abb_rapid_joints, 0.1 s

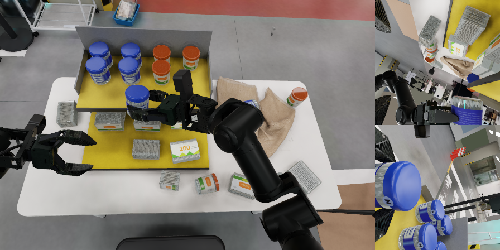R joints -37 -15 30 -102 -44 53 17, 532 123 257, 38 87 -31, 82 -47 -31, 68. L joints -34 64 -44 -71 -173 82 42, 356 203 236, 0 -95 -31, 41 -29 87, 95. Camera 149 -2 866, 44 -6 -89, -2 -100 6
T_ROB_R: MoveAbsJ [-36.7,-14.7,29.8,-101.7,-44.5,53.4,16.9], vmax, fine, tool0;
T_ROB_R: g_MoveTo 68.0;
T_ROB_L: MoveAbsJ [-33.8,63.9,-44.0,-71.0,-173.2,82.1,42.5], vmax, fine, tool0;
T_ROB_L: g_MoveTo 94.6;

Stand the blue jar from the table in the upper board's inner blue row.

T_ROB_R: MoveAbsJ [-34.6,-10.7,32.2,-101.5,-38.7,49.2,8.4], vmax, fine, tool0;
T_ROB_R: g_MoveTo 27.5;
T_ROB_L: MoveAbsJ [-34.1,64.1,-44.4,-71.1,-173.2,82.1,42.1], vmax, fine, tool0;
